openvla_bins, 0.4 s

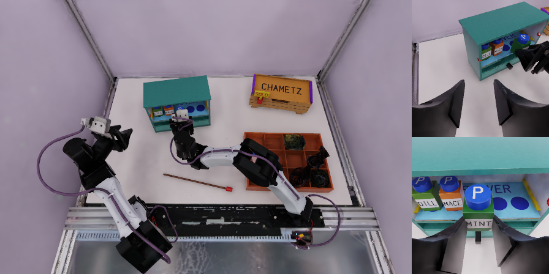R -105 -83 966, -14 -87 48, 99 -13 6, 38. L -300 -30 823, 34 -78 53, 94 28 -19, 45. Camera 954, -2 -49 -87

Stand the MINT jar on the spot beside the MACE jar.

125 109 139 129 129 128 0 128 128 128 128 128 128 127
